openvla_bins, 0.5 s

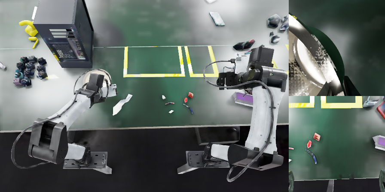R 368 -61 753, 0 -3 100, 100 -2 0, 98. L -250 -26 963, -12 -13 98, 17 97 15, 13. Camera 939, 1 -46 -89

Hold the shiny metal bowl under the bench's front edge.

128 128 128 128 128 128 255 126 127 130 127 128 129 0
